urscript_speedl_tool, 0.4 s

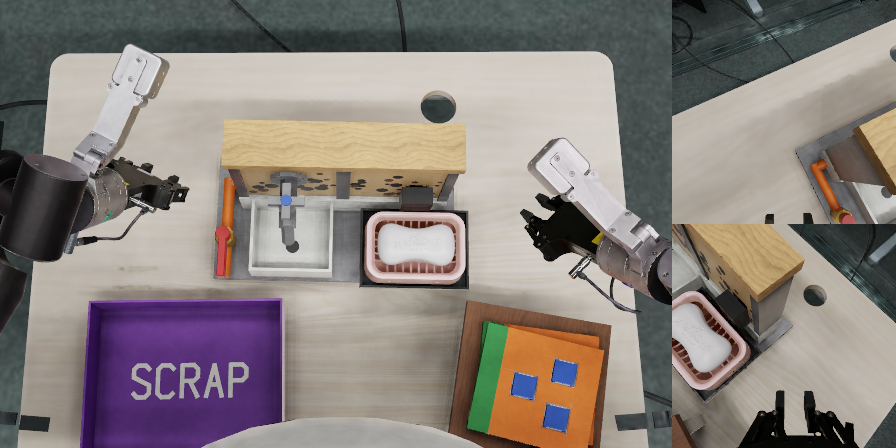R 235 931 254, -37 78 51, 70 -12 70, 18. L -213 950 299, 20 89 40, 90 -1 -43, 28. Camera 1092, 0 97 25, 100 0 0

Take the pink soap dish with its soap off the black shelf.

speedl(in_tool([0.000, -0.117, -0.033, 0.38, -0.21, -0.57]), a=5) # right
rq_move(188) # right
speedl(in_tool([-0.058, 0.079, -0.020, 0.02, -0.36, -0.13]), a=5) # left
rq_move(154) # left
